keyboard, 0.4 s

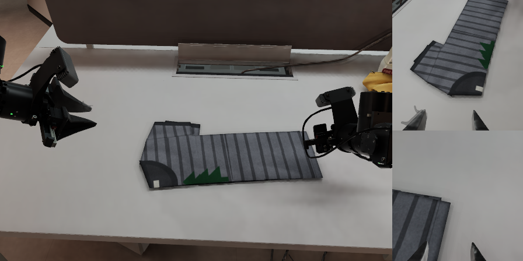R 298 540 539, -12 64 76, 98 -5 19, 36. L -197 396 440, 73 58 37, 41 8 -91, 37. Camera 608, 0 70 71, 100 0 0

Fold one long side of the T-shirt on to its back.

R> a29 f10 w23 i1 q28 l12 L> d50 f65 w76 i4 e8 j5 x1
